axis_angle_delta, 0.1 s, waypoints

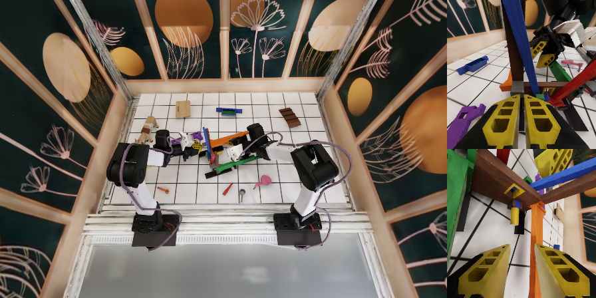R 338 -27 75, 32 73 -60, 67 27 69, 34. L 336 122 94, 30 -92 -26, -95 -31 0, 3. Camera -182 3 951, 51 1 -86, -1 -100 -1

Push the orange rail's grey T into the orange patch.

right position: 3.2 1.8 -0.4; rotation: 0.19 -0.91 -0.38 14.1; gripper: 3.4
left rotation: 0.99 -0.12 0.01 0.1; gripper: 0.3
